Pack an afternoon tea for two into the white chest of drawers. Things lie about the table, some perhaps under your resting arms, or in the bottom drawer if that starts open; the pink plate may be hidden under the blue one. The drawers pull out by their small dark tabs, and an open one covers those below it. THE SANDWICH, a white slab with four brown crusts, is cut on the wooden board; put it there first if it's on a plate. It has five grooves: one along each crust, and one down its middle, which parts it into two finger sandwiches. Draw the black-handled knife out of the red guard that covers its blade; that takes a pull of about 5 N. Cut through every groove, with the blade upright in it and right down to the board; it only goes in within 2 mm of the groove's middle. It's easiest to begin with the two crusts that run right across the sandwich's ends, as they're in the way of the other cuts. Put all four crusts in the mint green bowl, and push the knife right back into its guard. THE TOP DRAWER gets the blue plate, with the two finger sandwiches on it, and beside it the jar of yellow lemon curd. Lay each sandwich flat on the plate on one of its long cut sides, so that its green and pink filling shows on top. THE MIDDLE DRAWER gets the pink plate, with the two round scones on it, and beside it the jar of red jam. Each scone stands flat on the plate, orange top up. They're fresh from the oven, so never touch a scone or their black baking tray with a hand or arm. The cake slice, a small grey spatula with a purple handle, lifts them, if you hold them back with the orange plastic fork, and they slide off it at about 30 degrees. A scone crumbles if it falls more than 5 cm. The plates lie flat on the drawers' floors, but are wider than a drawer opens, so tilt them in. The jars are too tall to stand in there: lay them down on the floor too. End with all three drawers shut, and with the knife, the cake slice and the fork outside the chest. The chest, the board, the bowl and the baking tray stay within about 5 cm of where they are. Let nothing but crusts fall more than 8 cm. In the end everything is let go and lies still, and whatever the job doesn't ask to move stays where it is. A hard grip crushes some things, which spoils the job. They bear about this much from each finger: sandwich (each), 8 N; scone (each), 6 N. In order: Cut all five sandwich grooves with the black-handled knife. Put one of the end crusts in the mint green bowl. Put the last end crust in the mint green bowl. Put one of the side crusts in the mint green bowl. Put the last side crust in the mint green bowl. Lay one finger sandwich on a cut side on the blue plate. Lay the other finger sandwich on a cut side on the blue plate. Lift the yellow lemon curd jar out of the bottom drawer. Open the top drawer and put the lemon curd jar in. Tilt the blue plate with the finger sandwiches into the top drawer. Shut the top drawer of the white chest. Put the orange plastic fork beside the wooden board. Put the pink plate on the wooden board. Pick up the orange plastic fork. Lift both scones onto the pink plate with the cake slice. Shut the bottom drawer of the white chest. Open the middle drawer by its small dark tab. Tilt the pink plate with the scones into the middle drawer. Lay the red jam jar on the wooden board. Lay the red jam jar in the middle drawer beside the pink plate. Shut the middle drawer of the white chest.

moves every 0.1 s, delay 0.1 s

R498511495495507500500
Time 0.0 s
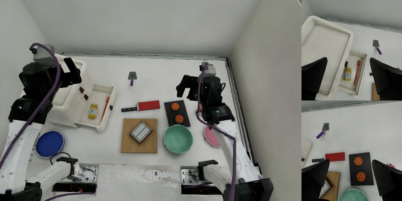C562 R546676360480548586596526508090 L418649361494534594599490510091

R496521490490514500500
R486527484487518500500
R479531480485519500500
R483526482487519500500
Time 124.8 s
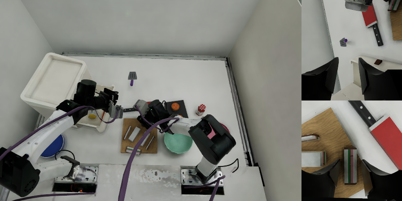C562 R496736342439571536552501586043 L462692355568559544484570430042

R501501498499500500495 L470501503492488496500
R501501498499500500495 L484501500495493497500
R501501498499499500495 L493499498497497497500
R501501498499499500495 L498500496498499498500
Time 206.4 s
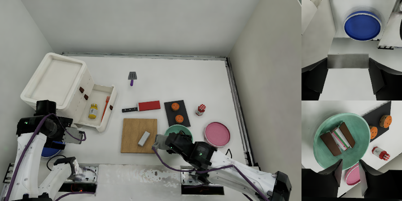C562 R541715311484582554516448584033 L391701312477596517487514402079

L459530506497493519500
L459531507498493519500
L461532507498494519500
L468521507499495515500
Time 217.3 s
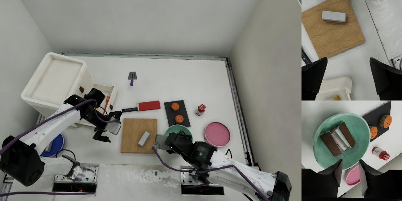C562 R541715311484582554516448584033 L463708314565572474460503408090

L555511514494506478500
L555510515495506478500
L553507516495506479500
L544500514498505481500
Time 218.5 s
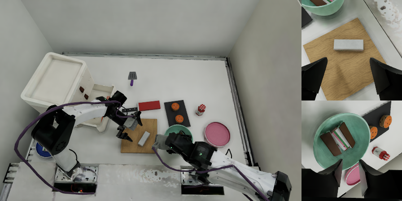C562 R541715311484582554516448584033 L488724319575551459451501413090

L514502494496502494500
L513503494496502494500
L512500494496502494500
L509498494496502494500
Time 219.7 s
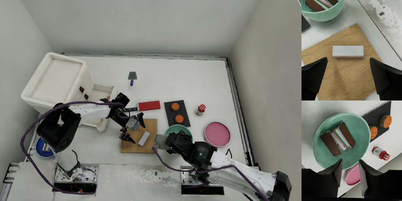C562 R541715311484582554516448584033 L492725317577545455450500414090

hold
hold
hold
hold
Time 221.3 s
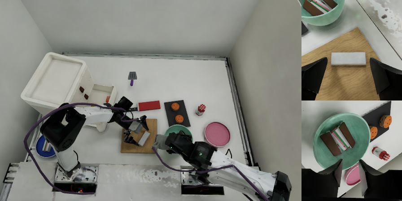C562 R541715311484582554516448584033 L496729315578543455449501414090

L504514505503499502500
L502513503502499503500
L501513502502499503500
L499514500501499504500
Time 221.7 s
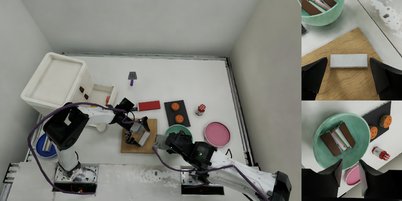C562 R541715311484582554516448584033 L497731315578543454449501414090

L499514500501499504500
L499512502501499504500
L499510504502499503500
L499508505502499503500
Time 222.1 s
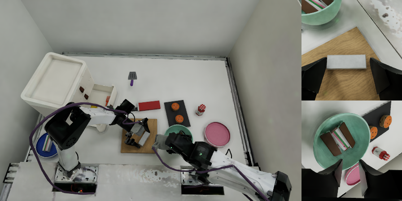C562 R541715311484582554516448584033 L497733313577543453449499414090

L499507505503499503500
L499507505503499503500
L499506505502499502500
L500504504
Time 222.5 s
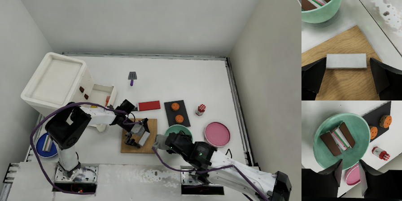C562 R541715311484582554516448584033 L497734314577544454449499414090

L501502503
L501499503
L501499502
hold
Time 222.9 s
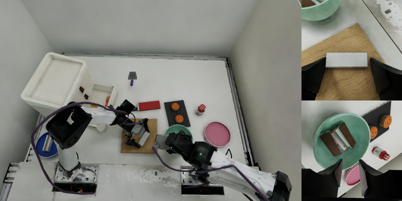C562 R541715311484582554516448584033 L497735314576546455449499414090

L501499502
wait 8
L500499499500500500495
L501498499500500499495
L500498499500500499495
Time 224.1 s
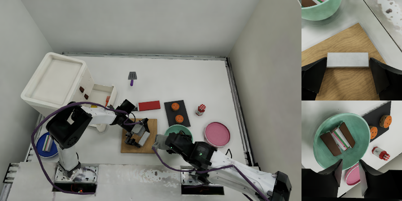C562 R541715311484582554516448584033 L497735315577546455449500414088

L500498499500500499495
L500499498499500499495
L500499498499500500495
L500499498499500500495
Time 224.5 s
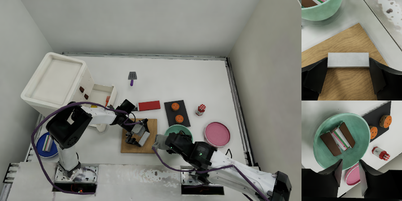C562 R541715311484582554516448584033 L497735315577546455449500414082

L500499498499500500495
L500499498499500500495
L500499498499500500495
L499499498499500500495
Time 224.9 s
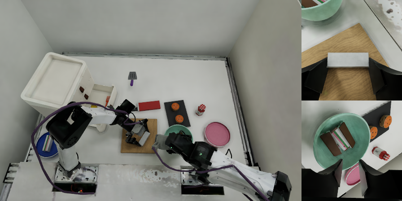C562 R541715311484582554516448584033 L497735315577546455450500414079

L500499498499500500508
L499499498
L499499498
L499499498
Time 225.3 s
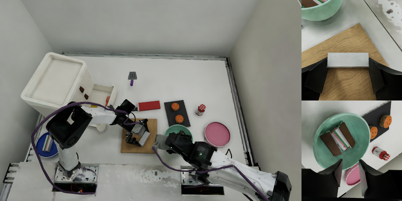C562 R541715311484582554516448584033 L497735315577546455450500414079

L499499498
L499499498
L499499498
L495482496499499503500
L491464495498498505500
L477455495502494511500
L464454497507491515500
L453461498511488520500
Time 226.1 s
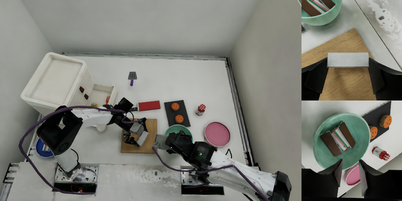C562 R541715311484582554516448584033 L495728313577547456451498413079

L443469496512486523500
L439473497513484524500
L438474499513484524500
L438475501513485523500
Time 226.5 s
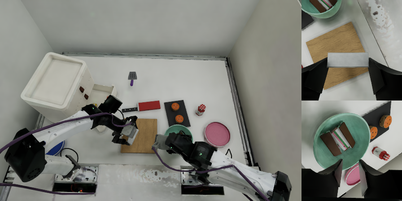C562 R541715311484582554516448584033 L482709311573562473461507408079

L437476502514485523500
L439479505513487522500
L441481506512488521500
L447486507510490520500
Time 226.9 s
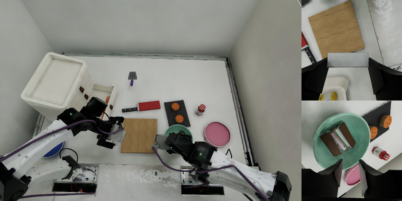C562 R541715311484582554516448584033 L466701309565576490471513405079

L447489507509492521500
L446489506510493521500
L448488507510494520500
L446489506510494520500
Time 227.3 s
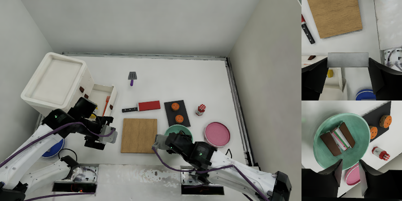C562 R541715311484582554516448584033 L453698308553585501478514403079

L445489506509495521500
L447490507508496521500
L445491506508496522500
L444492505507497522500
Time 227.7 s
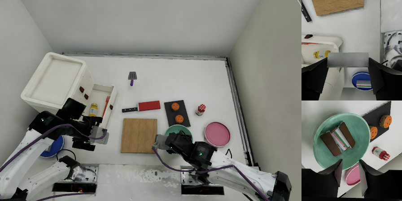C562 R541715311484582554516448584033 L439695308540591509483517403079

L446493505507497522500
L445495504505498523500
L444497504504498524500
L445499504503498523500
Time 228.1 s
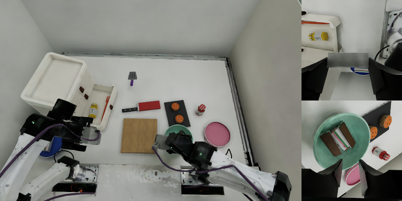C562 R541715311484582554516448584033 L426695308524596515487519403079

L444501504502498524500
L443504504500499525500
L447506503498499524500
L446510504496499525500
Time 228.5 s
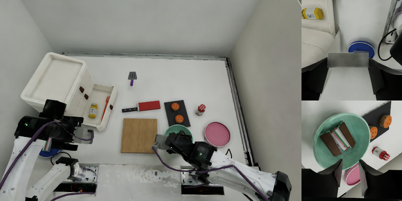C562 R541715311484582554516448584033 L412695309507598520491520403079

L446512506495499525500
L448514507494498524500
L446514510495497524500
L445515512495497525500
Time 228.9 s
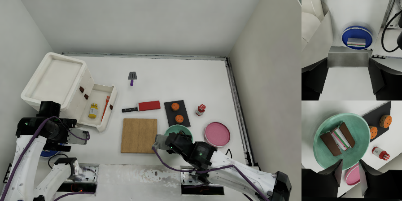C562 R541715311484582554516448584033 L400700308490598515493514401079

L449513512495497523500
L453517511496497522500
L456522511496497521500
L461522508497497519500
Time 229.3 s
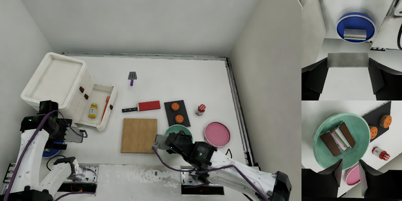C562 R541715311484582554516448584033 L390705309476597510497509400079

L470526507498498516500
L478524508500499513500
L484524507500500511500
L488520504498500509500
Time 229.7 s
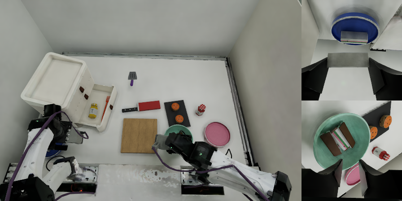C562 R541715311484582554516448584033 L384716310468594506500507400079

L490514502497501508500
L491510499497501507500
L492508497496501507500
L492507496496500507500
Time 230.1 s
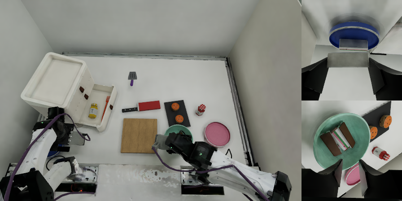C562 R541715311484582554516448584033 L384723310467594505500505400079

L493506496495500507500
L492505496495500507500
L492505496495500506500
L492504495495500506500
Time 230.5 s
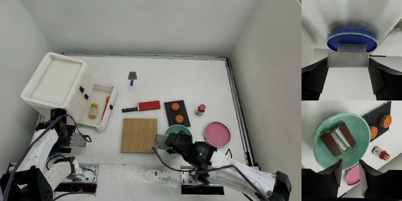C562 R541715311484582554516448584033 L385726309467594504499504400079

L491502496496500506500
L491500497496500507500
L491499498497501507500
L491498498497501507500
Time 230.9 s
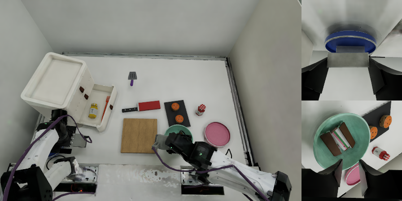C562 R541715311484582554516448584033 L385727309467594502499502400079

L491498498497500507500
L490497498497500507500
L491497498497500506500
L493497498498500505500
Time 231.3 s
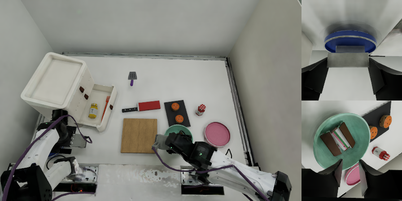C562 R541715311484582554516448584033 L384728308465594501499501400079

L495498499499500503500
L497499500
L499500500
hold
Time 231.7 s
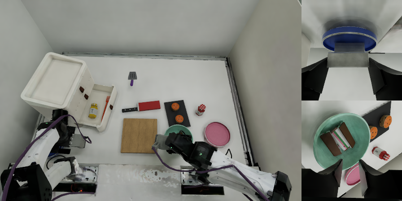C562 R541715311484582554516448584033 L383727308461592500499500400079

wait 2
L498505504501501500500
L495510508503501500500
L494515507503502500500
L493516505
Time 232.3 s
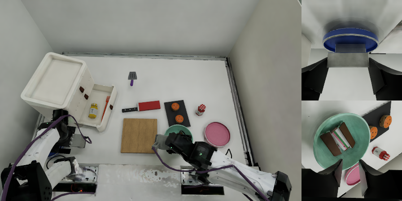C562 R541715311484582554516448584033 L382729309461592501499500400079

L495515504502501500500
L496514504
L499514500500500499500
L500513496498500499500
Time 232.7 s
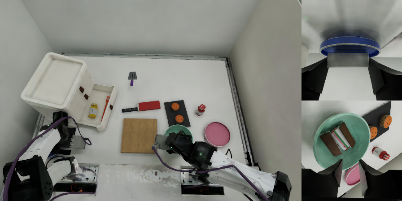C562 R541715311484582554516448584033 L381733308460592501499500400079

L500509497
L500505499
L500502501501500499514
L500501501501500499512
